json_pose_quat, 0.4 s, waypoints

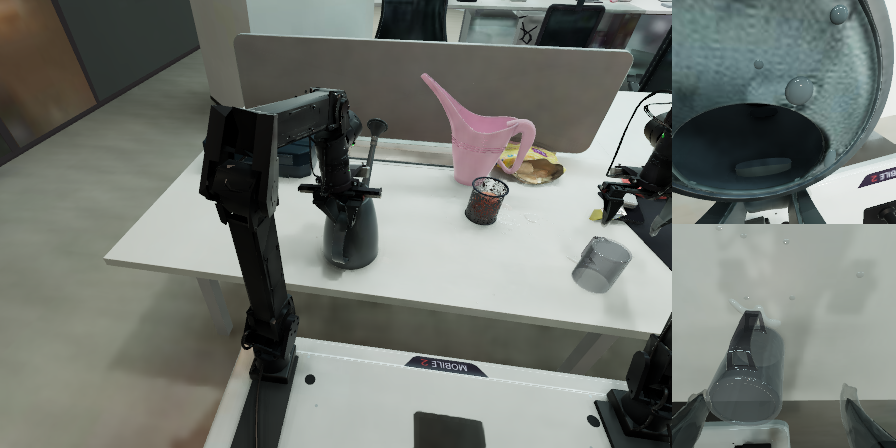R 345 -382 140, -10 0 -100, -6 -100 0, 88. L 258 212 142, -3 -15 -99, -20 -97 15, 26. Camera -307 144 622, 75 11 -65, 15 -99 0
{"right": {"position": [0.345, -0.382, 0.140], "rotation": [0.001, -0.998, 0.031, 0.048], "gripper": 0.088}, "left": {"position": [0.258, 0.212, 0.142], "rotation": [0.077, 0.992, -0.102, -0.008], "gripper": 0.026}}

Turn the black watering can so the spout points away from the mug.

{"right": {"gripper": 0.087}, "left": {"position": [0.261, 0.189, 0.151], "rotation": [0.079, 0.997, 0.027, -0.004], "gripper": 0.007}}
